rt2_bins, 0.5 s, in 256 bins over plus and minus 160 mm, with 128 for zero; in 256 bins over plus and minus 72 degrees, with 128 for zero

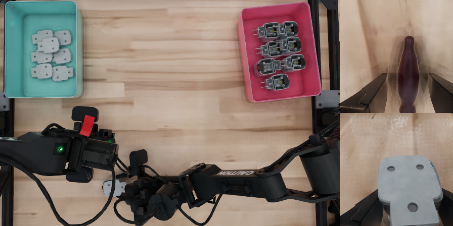R -170 130 29, -6 91 -40, 100 7 0, 42. L -53 207 14, -1 0 -100, -100 9 1, 33. Camera -3 3 700, 4 -2 -100, -1 -100 2

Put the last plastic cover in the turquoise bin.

0 128 128 128 128 128 128 144 127 127 170 127 128 129 146
